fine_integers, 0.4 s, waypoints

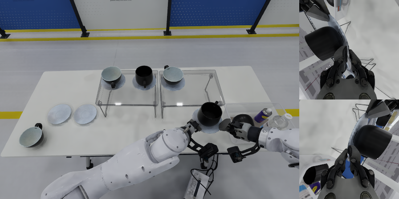R 441 -272 164, 57 58 -59, 32 50 80, 6. L 441 -157 164, 55 -60 -58, -30 51 -81, 5. Camera 157 31 780, 57 1 -82, -1 -100 -2
44079,-27236,16421,7970,23635,11416,560,44123,-15687,16425,-7565,23802,-11601,534

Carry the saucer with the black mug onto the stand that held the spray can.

49579,-27954,18345,7853,23534,11521,0,49541,-16846,18409,-7531,23677,-11738,0
